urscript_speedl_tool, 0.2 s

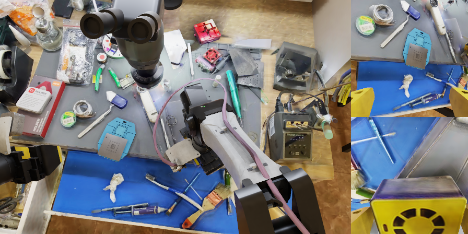R 69 741 199, 1 100 -2, -51 2 86, 81. L -283 585 155, 42 75 52, 90 -43 -10, 75. Camera 761, 0 93 38, 100 0 0

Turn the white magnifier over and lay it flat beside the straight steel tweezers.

speedl(in_tool([0.003, 0.001, 0.000, 0.00, 0.00, 0.00]), a=5) # right
rq_move(43) # right
speedl(in_tool([0.000, 0.000, 0.000, 0.00, 0.00, 0.00]), a=5) # left
rq_move(54) # left
